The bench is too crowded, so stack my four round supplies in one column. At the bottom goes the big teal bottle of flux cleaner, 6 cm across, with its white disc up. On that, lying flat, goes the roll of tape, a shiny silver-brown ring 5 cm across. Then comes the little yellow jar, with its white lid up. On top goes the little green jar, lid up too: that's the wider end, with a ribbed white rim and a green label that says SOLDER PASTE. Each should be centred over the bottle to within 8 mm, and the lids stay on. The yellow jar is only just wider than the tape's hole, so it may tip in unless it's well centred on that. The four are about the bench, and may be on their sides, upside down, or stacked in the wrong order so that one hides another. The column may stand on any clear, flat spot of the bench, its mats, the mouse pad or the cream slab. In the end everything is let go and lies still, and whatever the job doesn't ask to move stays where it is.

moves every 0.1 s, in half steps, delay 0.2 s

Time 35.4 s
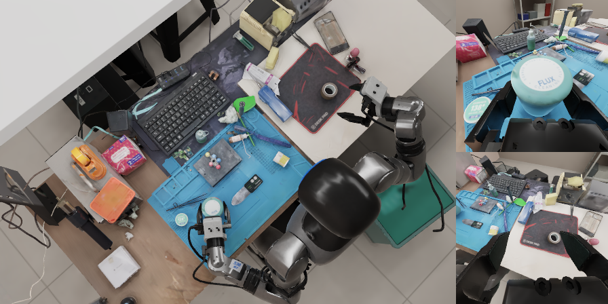C577 R579752341427560533544505589082e619749296 L489787274490535593599500511062e536764214

hold
L500504500
L500506500
L501506501
L501506501
L501508501
L501508501
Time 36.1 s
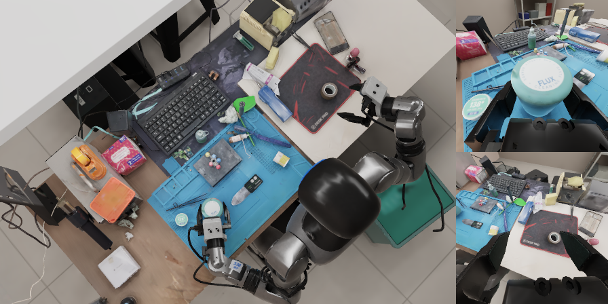C577 R579752341427560533544505589082e619749296 L489788273489535593599499512062e536764215

L501508504
L503508506
L504510504
L503510503
L503510503
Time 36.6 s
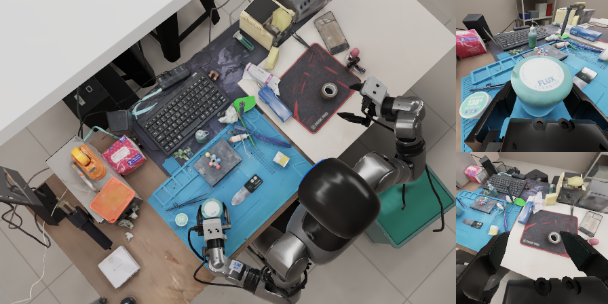C577 R579752341427560533544505589082e619749296 L489790273489534593599498512062e536764215

L503508503
L504508504
L503508506
L503510506
L503512503
